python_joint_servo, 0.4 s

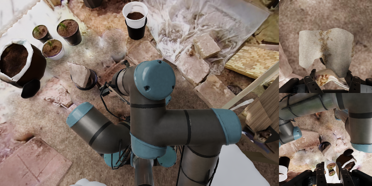R joints 91 -111 63 299 -65 -25, 281 96 614, 29 43 -86, -53 82 22, 30. L joints 50 -78 113 -125 -89 -138, 476 -78 46, 1 1 -100, -99 -13 -1, 69. Camera 80 -3 1160, 29 1 -96, -1 -100 -1
right.servo_j([1.584, -1.938, 1.101, 5.216, -1.140, -0.435])
right.gripper.move(0.030)
left.servo_j([0.866, -1.369, 1.975, -2.185, -1.560, -2.408])
left.gripper.move(0.069)

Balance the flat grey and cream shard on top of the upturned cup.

right.gripper.move(0.031)
left.servo_j([0.870, -1.364, 1.977, -2.189, -1.565, -2.404])
left.gripper.move(0.088)
